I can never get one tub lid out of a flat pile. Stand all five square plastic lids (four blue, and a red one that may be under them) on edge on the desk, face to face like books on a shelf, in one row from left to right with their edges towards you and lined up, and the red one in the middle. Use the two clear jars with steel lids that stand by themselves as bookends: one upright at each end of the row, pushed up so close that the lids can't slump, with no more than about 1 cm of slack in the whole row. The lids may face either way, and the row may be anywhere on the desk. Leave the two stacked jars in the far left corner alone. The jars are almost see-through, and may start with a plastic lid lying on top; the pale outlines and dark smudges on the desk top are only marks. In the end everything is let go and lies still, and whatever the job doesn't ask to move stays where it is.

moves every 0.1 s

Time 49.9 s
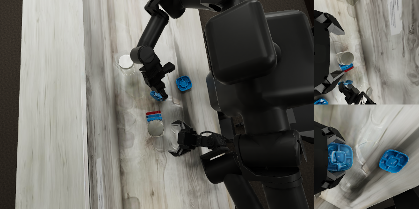C579 R504743310518591464566461436089e516662394 L509694252424564509513500599107e586632173

R491498488492486511490
R491497488491486511490
R491497488491486511490
R492498488492485511490
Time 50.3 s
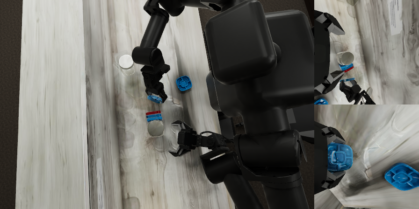C579 R500742304512588455583466456089e515660395 L509694252424564509513500599107e586632173

R492498488492485511490
R492498489491486510490
R493499490491486510490 Le495498498
R493500490492486510490 Le495498498
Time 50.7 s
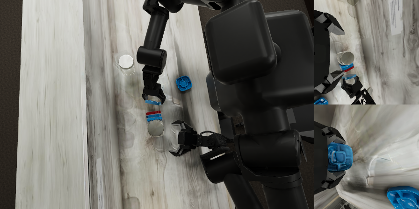C579 R496741299508583445595476479089e514657397 L510694252424564509512500599107e585632173

R495501490491486510490
R495501491492487510490
R498503497496492506490
R498502497496493505490
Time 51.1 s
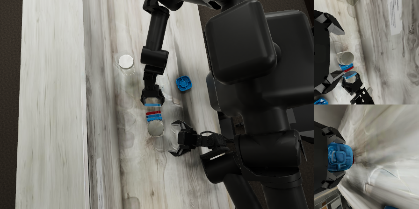C579 R494741295508578438599487496089e513656398 L509694252424564509513500599107e584631172

R498503496494492506490
R498504497494492505490
R500504499497495503490
R500505499498495504490
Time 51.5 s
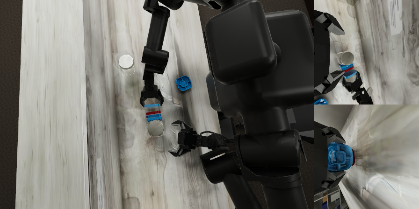C579 R493742294509574433600494506089e514656398 L509694252424564509513500599107e584631172

R501505497495493505490
R501506497495492505490
R502505499498496502490
R502502499
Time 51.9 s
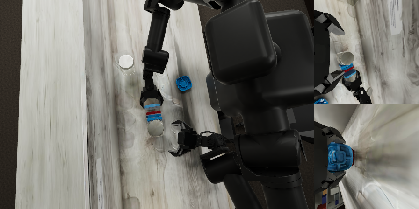C579 R493743293510571430599500514089e514657398 L509694252424564509513500599107e584631172

R502500499
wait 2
R501505495
R502509491
R503511490
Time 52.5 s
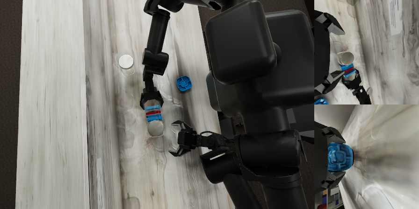C579 R493745291510570430599500514089e514658396 L509694252424564509513500599107e584631172

R503512492
R502509496
R501505499
R500503499
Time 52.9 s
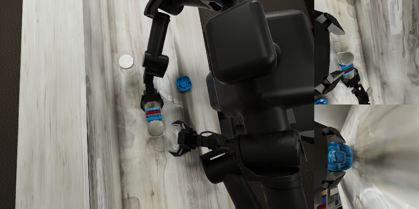C579 R494748289510570430599500514089e514660394 L509694252424564509513500599107e584631172

R501502499
R502501499500499500519
R501501500500499500519
R499492509501500500515
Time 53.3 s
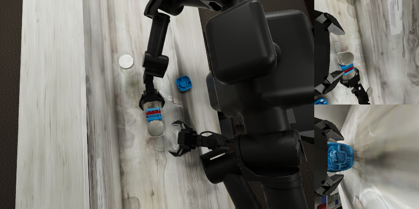C579 R494747290511570430599499514105e514659395 L509694252424564509513500599107e584631172

R498482519502501499505
R502480527505507495500
R508482529509511492500
R508488518506507495500
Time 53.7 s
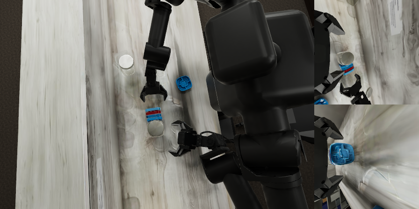C579 R497742299510575435599490505107e515654402 L509694252424564509513500599107e584631172

R510491516506506495500
R518494523509510491500
R514494516506507494500
R516496515507506494500
